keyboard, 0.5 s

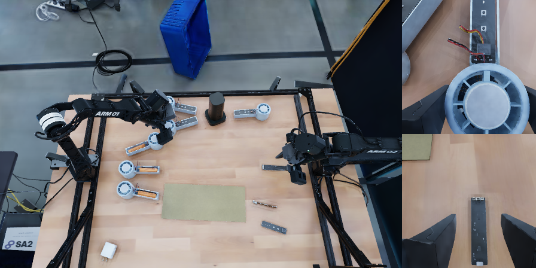R 293 960 327, -62 78 2, 4 1 100, 39. L -139 995 498, 44 88 15, 34 -1 -94, 59. Camera 1035, 0 91 42, 100 0 0

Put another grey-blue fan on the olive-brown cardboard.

R> d1 s1 L> d1 r2 w1 z21
